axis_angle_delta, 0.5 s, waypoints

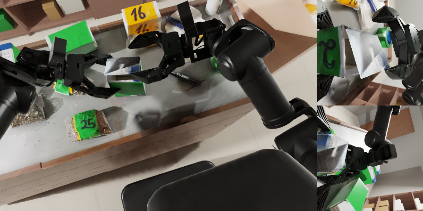R 462 56 143, 11 98 -19, 96 -15 -25, 95. L 454 76 63, -24 -87 -44, -97 26 2, 72. Camera 153 49 745, 26 -8 -96, -29 -96 0

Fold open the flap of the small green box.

right position: 4.5 -0.9 5.7; rotation: -0.12 -0.98 0.18 24.2
left position: -0.3 0.0 0.0; rotation: 0.25 0.48 -0.84 0.5; gripper: 5.5
